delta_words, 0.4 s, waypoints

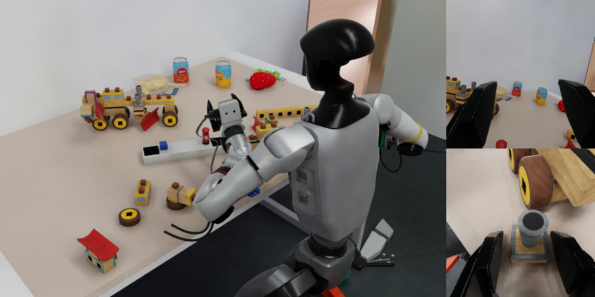R 170 742 1085, -87 50 0, 0 0 100, 46. L -9 537 1071, -29 -40 87, 96 -17 24, 58. Camera 754, 0 54 84, 100 1 0

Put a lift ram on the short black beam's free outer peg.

R away 1 tipaway 0 close 28 L right 0 tipaway 0 open 1
